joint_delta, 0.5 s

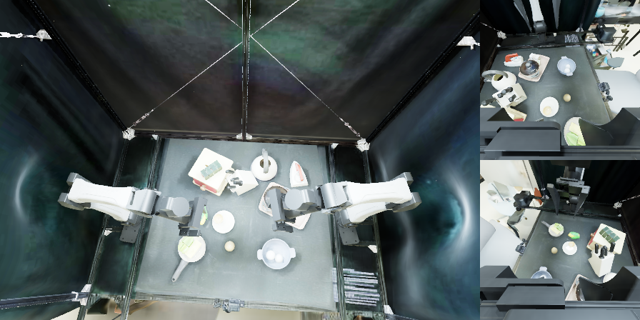R joints -1 75 81 -48 0 1, -43 -124 292, -10 74 -67, 99 12 -1, 74. L joints 0 74 74 -44 1 -1, -54 131 241, -12 -71 -69, -99 15 1, 74. Camera -236 -22 1231, 40 1 -92, 1 -100 -1

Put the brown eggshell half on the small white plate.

L479594529493491498486
